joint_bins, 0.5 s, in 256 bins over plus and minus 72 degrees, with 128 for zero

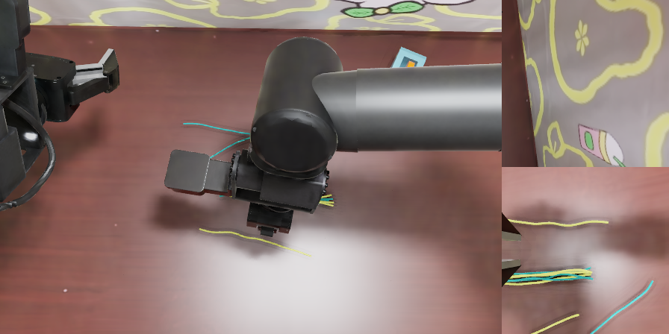R joints -77 -19 101 -102 -98 75 -28, 293 -28 59, 1 0 -100, 99 -17 1, 18. L joints -1 13 5 -142 26 83 8, 462 223 218, 81 -12 -58, -15 -99 0, 107. Camera 135 3 842, 27 0 -96, 2 -100 1

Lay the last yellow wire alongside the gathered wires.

126 128 131 127 127 125 129 44 128 128 128 128 128 128 128 255
